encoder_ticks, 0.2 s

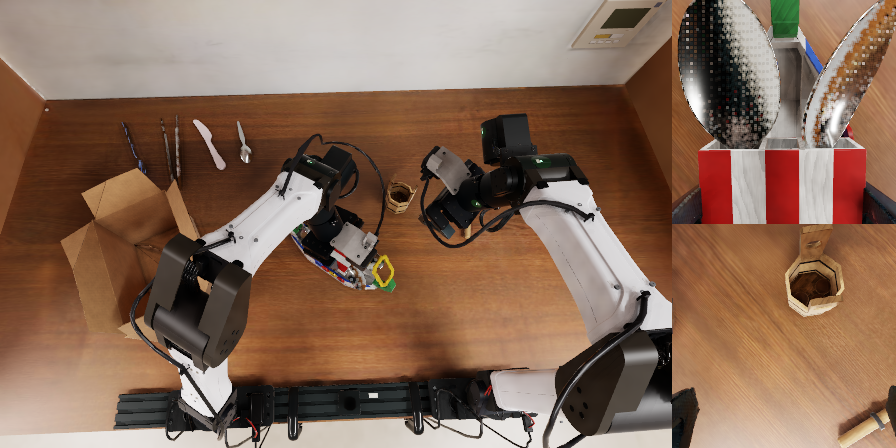R joints 3 91 74 -55 -17 -42, 351 -179 163, 27 32 -91, 74 -67 -1, 93. L joints -32 114 88 -66 21 98, 280 7 85, -25 -29 -92, -78 62 1, 66. Camera 67 31 793, 36 -2 -93, -3 -100 0
2085,3089,2894,1423,1851,1570,93,1683,3351,3049,1300,2291,3158,66

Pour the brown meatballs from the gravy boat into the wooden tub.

2085,3089,2894,1423,1851,1570,93,1669,3343,3021,1327,2256,3136,60
